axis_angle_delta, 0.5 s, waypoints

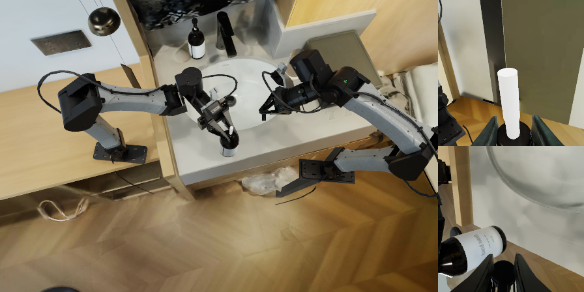R 114 -110 264, -11 69 -71, 28 -66 -69, 18. L 15 -10 288, -71 -70 0, -70 71 -1, 26. Camera -237 13 980, 30 1 -95, 8 -100 2

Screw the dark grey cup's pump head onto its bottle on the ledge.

right position: -3.6 5.2 9.2; rotation: 0.51 -0.59 0.62 50.6; gripper: 0.0
left position: 0.0 0.0 0.0; rotation: -0.45 -0.86 -0.24 0.1; gripper: 0.0
